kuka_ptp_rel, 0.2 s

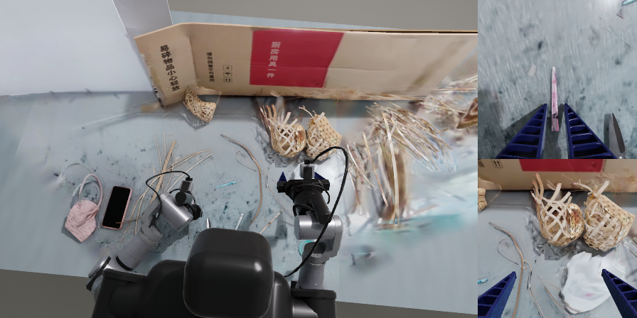R joints -10 -8 -7 -138 -15 87 -92, 438 -221 218, 80 12 -59, 14 -99 -1, 103. L joints -13 26 -25 -116 20 93 56, 312 159 16, 26 -7 -96, -7 -100 6, 23. Camera 42 -37 1324, 36 2 -93, 9 -100 1

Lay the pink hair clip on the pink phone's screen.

L: PTP_REL {A1 0.15, A2 0.03, A3 0.01, A4 0.05, A5 -0.01, A6 -0.24, A7 0.04}
L: GRIP(0.0)
